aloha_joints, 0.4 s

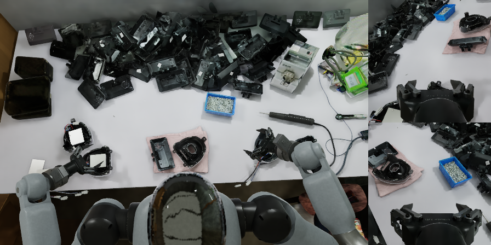R joints -120 33 69 130 22 -34 -48, 313 -288 149, 44 45 -78, 79 -61 10, 102. L joints 120 -57 -81 -117 -8 -2 68, 289 368 131, 57 -51 -64, -81 -48 -33, 83. Camera 0 0 1283, 34 -1 -94, -4 -100 -1
[2.091, -1.001, -1.408, -2.045, -0.138, -0.044, 1.185, 0.82, -2.096, 0.577, 1.213, 2.263, 0.390, -0.594, -0.844, 1.00]

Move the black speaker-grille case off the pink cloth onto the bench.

[2.113, -0.893, -1.338, -2.090, -0.059, -0.190, 1.164, 0.70, -2.024, 0.226, 1.115, 2.184, 0.476, -0.553, -0.878, 1.00]
